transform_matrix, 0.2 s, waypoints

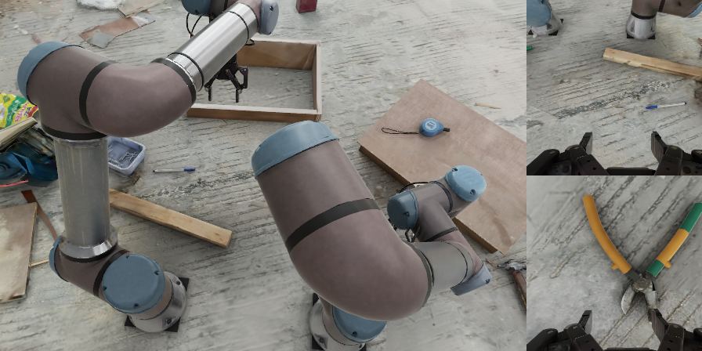R 246 -430 48, 0 0 -100, 48 88 0, 76. L 550 142 211, -50 -2 -87, -4 100 0, 76. Camera -141 -34 920, 53 4 -85, 11 -99 3
right matrix: -0.877 0.481 0.000 0.246 0.481 0.877 -0.004 -0.430 -0.002 -0.003 -1.000 0.048; gripper: 0.076
left matrix: -0.865 -0.044 -0.500 0.550 -0.038 0.999 -0.022 0.142 0.501 0.000 -0.866 0.211; gripper: 0.076

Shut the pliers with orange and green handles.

right matrix: -0.893 0.451 0.000 0.245 0.451 0.893 -0.004 -0.413 -0.002 -0.003 -1.000 0.045
